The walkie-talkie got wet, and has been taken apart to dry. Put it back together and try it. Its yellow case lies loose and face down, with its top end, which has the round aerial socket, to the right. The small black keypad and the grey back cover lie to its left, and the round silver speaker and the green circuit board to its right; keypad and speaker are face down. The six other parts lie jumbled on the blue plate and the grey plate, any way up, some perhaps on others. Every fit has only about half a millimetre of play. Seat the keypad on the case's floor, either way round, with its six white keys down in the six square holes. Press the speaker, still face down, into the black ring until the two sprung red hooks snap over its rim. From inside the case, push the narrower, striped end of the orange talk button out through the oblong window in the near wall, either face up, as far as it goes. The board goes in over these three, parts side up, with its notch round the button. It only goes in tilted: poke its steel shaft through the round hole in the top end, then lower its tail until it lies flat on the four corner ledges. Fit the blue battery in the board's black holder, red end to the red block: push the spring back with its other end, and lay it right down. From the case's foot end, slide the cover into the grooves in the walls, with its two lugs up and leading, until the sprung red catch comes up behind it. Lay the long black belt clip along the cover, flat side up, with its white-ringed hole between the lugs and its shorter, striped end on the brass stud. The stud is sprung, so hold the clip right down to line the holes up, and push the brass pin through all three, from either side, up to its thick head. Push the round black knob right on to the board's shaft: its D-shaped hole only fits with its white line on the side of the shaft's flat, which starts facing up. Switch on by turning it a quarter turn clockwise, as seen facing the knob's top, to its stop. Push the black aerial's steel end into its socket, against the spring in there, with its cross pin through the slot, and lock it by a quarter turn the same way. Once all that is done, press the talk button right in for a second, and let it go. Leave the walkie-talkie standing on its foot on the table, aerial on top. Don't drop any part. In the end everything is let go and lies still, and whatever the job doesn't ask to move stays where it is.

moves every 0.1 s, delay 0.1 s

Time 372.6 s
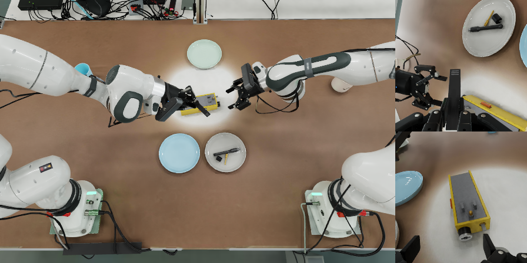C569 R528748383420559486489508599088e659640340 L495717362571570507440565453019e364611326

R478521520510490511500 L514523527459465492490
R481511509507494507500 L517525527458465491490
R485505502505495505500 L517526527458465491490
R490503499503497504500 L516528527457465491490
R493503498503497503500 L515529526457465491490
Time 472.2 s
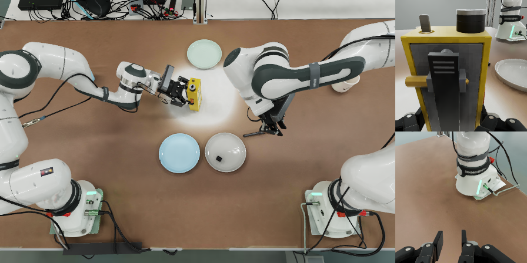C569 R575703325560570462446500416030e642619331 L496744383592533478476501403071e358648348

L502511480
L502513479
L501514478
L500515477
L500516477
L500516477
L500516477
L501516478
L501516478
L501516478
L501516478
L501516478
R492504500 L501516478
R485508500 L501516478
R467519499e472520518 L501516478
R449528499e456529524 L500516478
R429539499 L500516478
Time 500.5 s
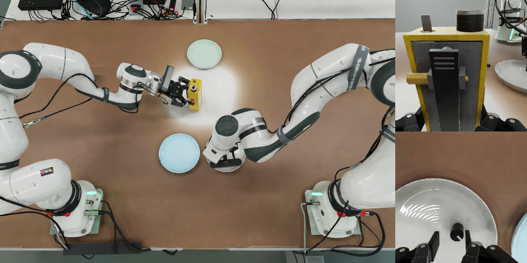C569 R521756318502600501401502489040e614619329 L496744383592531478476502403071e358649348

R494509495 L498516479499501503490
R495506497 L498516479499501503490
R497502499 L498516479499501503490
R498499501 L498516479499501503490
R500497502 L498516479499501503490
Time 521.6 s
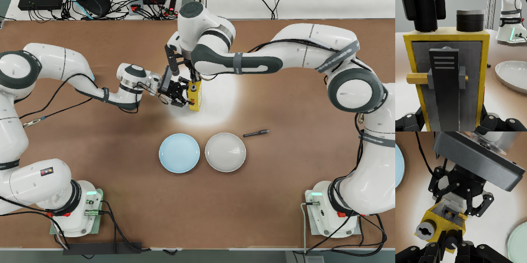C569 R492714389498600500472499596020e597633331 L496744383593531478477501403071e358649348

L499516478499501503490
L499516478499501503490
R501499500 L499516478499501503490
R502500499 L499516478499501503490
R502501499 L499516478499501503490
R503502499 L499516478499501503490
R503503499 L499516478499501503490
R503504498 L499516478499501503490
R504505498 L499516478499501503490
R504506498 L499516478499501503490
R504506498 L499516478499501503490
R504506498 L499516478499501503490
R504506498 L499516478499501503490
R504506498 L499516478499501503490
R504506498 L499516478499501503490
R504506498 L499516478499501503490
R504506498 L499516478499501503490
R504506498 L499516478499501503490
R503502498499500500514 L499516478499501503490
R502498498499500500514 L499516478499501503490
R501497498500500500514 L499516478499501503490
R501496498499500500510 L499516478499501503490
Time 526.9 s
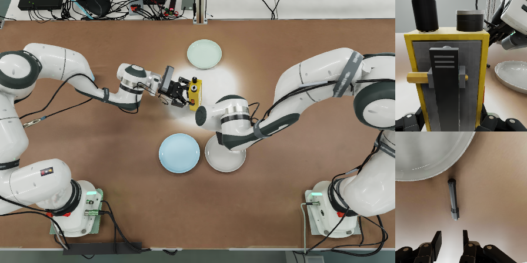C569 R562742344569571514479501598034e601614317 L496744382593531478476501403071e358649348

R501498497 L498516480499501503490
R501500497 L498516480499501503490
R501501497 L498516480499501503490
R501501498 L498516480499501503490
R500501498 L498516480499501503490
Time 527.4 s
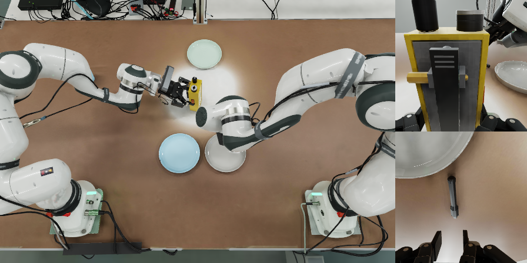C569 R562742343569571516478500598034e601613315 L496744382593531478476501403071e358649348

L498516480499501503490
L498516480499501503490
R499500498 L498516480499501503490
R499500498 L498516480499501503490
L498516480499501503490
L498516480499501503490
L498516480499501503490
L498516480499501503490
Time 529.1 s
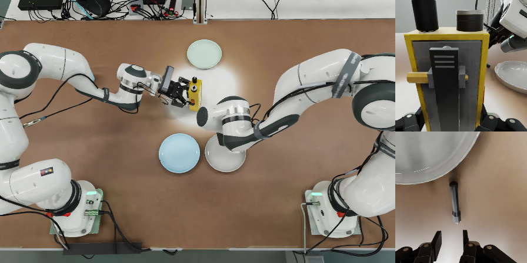C569 R563747342569572512480502598034e600615317 L496744382593531478476501403071e358649348

R512527508502498499500 L498516480499501503490
R514526509503497499500 L498516480499501503490
R514524508503497500500 L498516480499501503490
R514522507503498500500 L498516480499501503490
R512519507503498500500 L498516480499501503490
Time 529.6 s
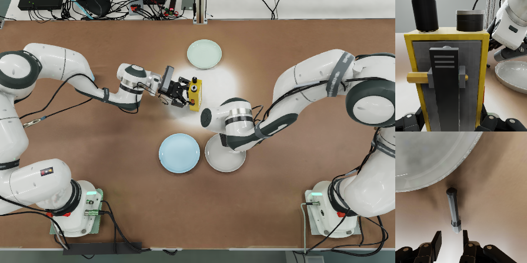C569 R567753343569571512480503598034e600617320 L496744382593531478476501403071e358649348

R510517507503498500500 L498516480499501503490
R509516507503498500500 L498516480499501503490
R508515506503498500500 L498516480499501503490
R507515505503498501500 L498516480499501503490
R506514505503498501500 L498516480499501503490
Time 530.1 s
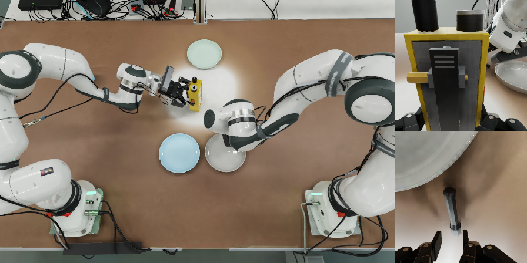C569 R570755344569571512480503598034e600617320 L496744382593531478476501403071e358649348

R505513505503498501500 L498516480499501503490
R505512505502498500500 L498516480499501503490
R505512505502498500500 L498516480499501503490
R504512505502498500500 L498516480499501503490
R504511505502498500500 L498516480499501503490
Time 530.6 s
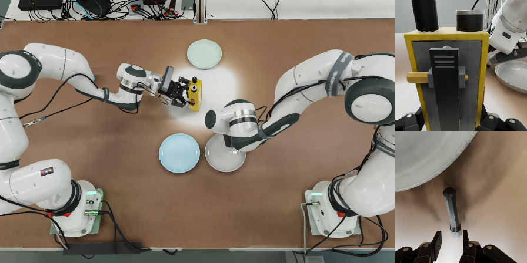C569 R571756344569571512480503598034e600618321 L496744382593531478476501403071e358649348

R503511505502498500500 L498516480499501503490
R503511505503497500500 L498516480499501503490
R503510505503497500500 L498516480499501503490
R502510503 L498516480499501503490
R501507501 L498516480499501503490
R499503501 L498516480499501503490
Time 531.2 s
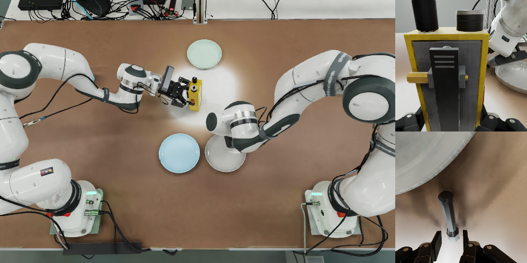C569 R572759345569570515478501598034e600619322 L496744382593531478476501403071e358649348

L498516480499501503490
R498497501 L498516480499501503490
R498497501 L498516480499501503490
R499497501 L498516480499501503490
R500497502 L498516480499501503490
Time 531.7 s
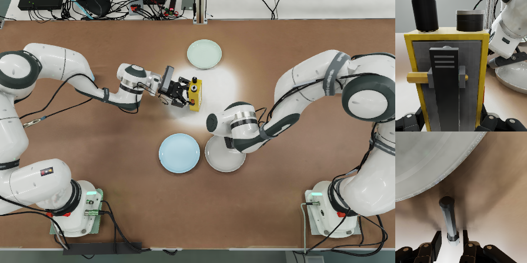C569 R572760345569571515478501598034e600620323 L496744382593531478476501403071e358649348

R500497502 L498516480499501503490
R500497502 L498516480499501503490
R500497502 L498516480499501503490
R500497502 L498516480499501503490
R501497502 L498516480499501503490
R501497501 L498516480499501503490
R501498501 L498516480499501503490
R501498501 L498516480499501503490
R502499500 L498516480499501503490
L498516480499501503490
L498516480499501503490
R501500499499500500466 L498516480499501503490
R501500499499500500466 L498516480499501503490
R501500499499500500466 L498516480499501503490
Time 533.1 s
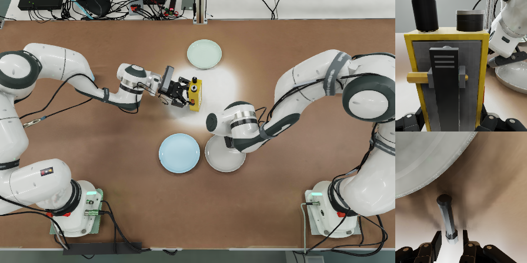C569 R572759345569571515478500598019e600619323 L496744382593531478476501403071e358649348

R501500499499500500481 L498516480499501503490
R500500499499500500484 L498516480499501503490
R500500499499500500484 L498516480499501503490
R500500499499500500484 L498516480499501503490
L498516480499501503490
L498516480499501503490
L498516480499501503490
L498516480499501503490
L498516480499501503490
L498516480499501503490
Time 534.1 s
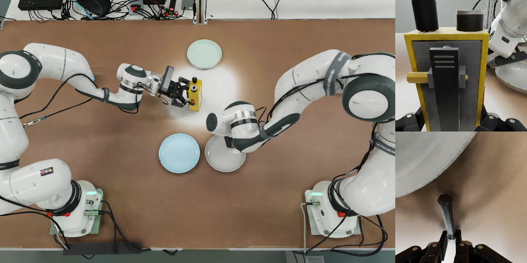C569 R572759346569571515478500598016e600619323 L496744382593531478476501403071e358649348

L498516480499501503490
L498516480499501503490
L498516480499501503490
L498516480499501503490
L498516480499501503490
L498516480499501503490
R499496499 L498516480499501503490
R497491499 L498516480499501503490
R494481499 L498516480499501503490
R491471499 L498516480499501503490
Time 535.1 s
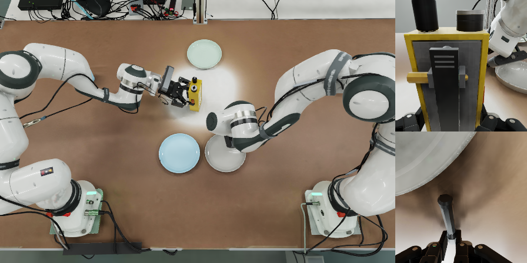C569 R571758345569571514479501598016e601618321 L496744382593531478476501403071e358649348

R481459503502500506490 L498516480499501503490
R472450506503501510490 L498516480499501503490
R458445515505503519490 L498516480499501503490
R448444522507504526490 L498516480499501503490
R438445530507506533490 L498516480499501503490
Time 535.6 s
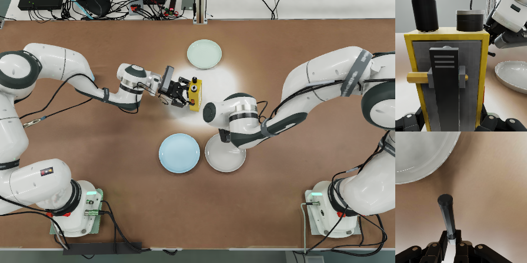C569 R558742348557581515482495598016e606609313 L496744382593531478476501403071e358649348

R435446533507507537490 L498516480499501503490
R433447534506508539490 L498516480499501503490
R433448534505508539490 L498516480499501503490
R433450532503509539490 L498516480499501503490
R433451531501509539490 L498516480499501503490
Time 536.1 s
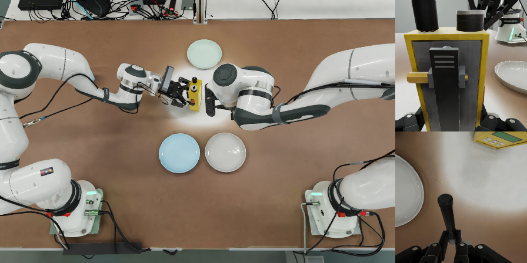C569 R530721361510598518499482598016e615599301 L496744382593531478476501403071e358649348

R432452530499509539490 L498516480499501503490
R430452531497509539490 L498516480499501503490
R432456530495509537490 L498516480499501503490
R432459529494508536490e505512531 L498516480499501503490
R440472524493506530490e503517539 L498516480499501503490
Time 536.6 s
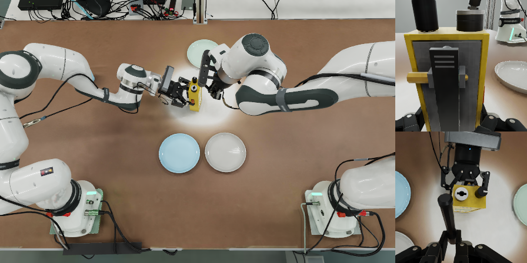C569 R505702373464591520519486597016e618598300 L496744382593531478476501403071e358649348

R448485519492504525490 L498516480499501503490
R462499512492502516490 L498516480499501503490
R472507507493500511490 L498516480499501503490
R480506504494499507490 L498516480499501503490
R484503502496499505490 L498516480499501503490
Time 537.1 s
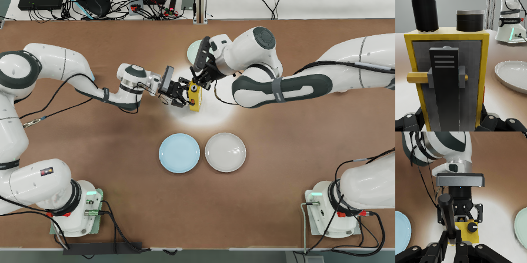C569 R495699378448584518524494597016e619601306 L496744382593531478476501403071e358649348

R486500501497499504490 L498516480499501503490
R487498500497499504490 L498516480499501503490
R488499500497499503490 L498516480499501503490
R488499500497499503490 L498516480499501503490
R490500501497500503490 L498516480499501503490
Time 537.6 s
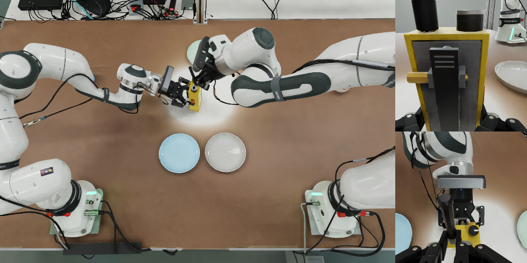C569 R493699377447583517524495597016e619602309 L496744382593531478476501403071e358649348

R493501501497500502490 L498516480499501503490
R496502501 L498516480499501503490
L498516480499501503490
L498516480499501503490
R502499499 L498516480499501503490
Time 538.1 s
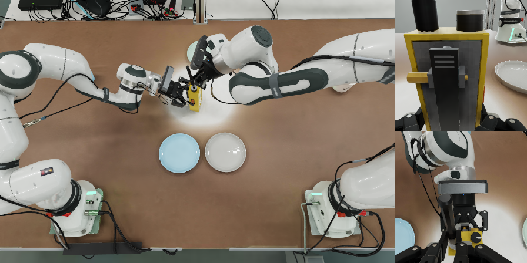C569 R491700378444582515524499597016e619604312 L496744382593531478476501403071e358649348

R503499499 L498516480499501503490
R503499499 L498516480499501503490
R504500500 L498516480499501503490
R504500500 L498516480499501503490
R504500500 L498516480499501503490
R504499500 L498516480499501503490
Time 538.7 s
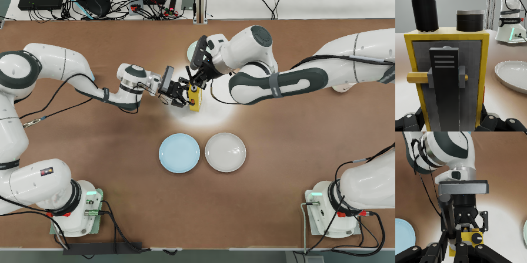C569 R491699378444582514524499597016e619604312 L496744382593531478476501403071e358649348

R503499500 L498516480499501503490
R503499500 L498516480499501503490
R503499500 L498516480499501503490
R502499500 L498516480499501503490
R502500500 L498516480499501503490
R502501500 L498516480499501503490
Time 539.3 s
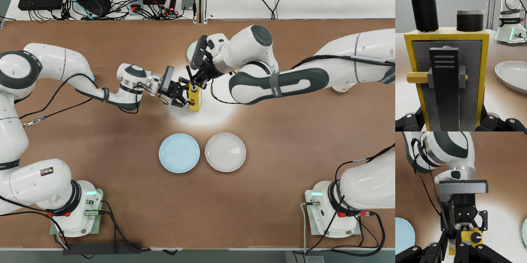C569 R491699378445582515524498597016e619603311 L496744382593531478476501403071e358649348

R502502500 L498516480499501503490
R501502500 L498516480499501503490
R501502500 L498516480499501503490
R501502500 L498516480499501503490
L498516480499501503490
L498516480499501503490
L498516480499501503490
L498516480499501503490
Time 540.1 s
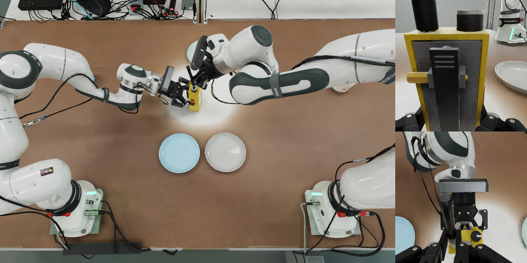C569 R492699378445582515524498597016e619603311 L496744382593531478476501403071e358649348

L498516480499501503490
R500502501501500502490 L498516480499501503490
R499503501501500503490 L498516480499501503490
R500505501501500504490 L498516480499501503490
R500506500501499505490 L498516480499501503490
R499505499501499505490 L498516480499501503490
R497505498500498504490 L498516480499501503490
R495503497500498503490 L498516480499501503490
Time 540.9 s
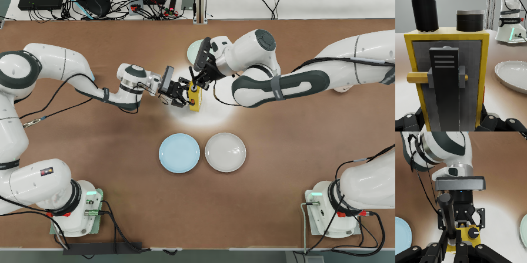C569 R494701378444581517525497597016e620603311 L496744382593531478476501403071e358649348

R493502498499498503490 L498516480499501503490
R493501498499498503490 L498516480499501503490
R493501499499498503490 L498516480499501503490
R493501499499498503490 L498516480499501503490
R493501499500498503490 L498516480499501503490
R493501499500498503490 L498516480499501503490
R493501499499498503490 L498516480499501503490
R493501498499498503490 L498516480499501503490
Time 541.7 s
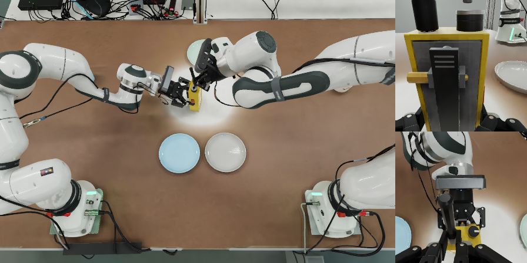C569 R493702378443580517524497597016e620604312 L496744382593531478476501403071e358649348

R494501499499499503490 L498516480499501503490
R495501500 L498516480499501503490
R497501500 L498516480499501503490
L498516480499501503490
R499498500 L498516480499501503490
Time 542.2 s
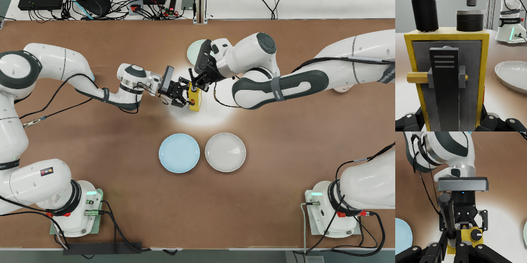C569 R492703378441579516523498597016e620605314 L496744382593531478476501403071e358649348

R499497501 L498516480499501503490
R499498501 L498516480499501503490
R500498501 L498516480499501503490
R500498501 L498516480499501503490
L498516480499501503490
L498516480499501503490
L498516480499501503490
L498516480499501503490
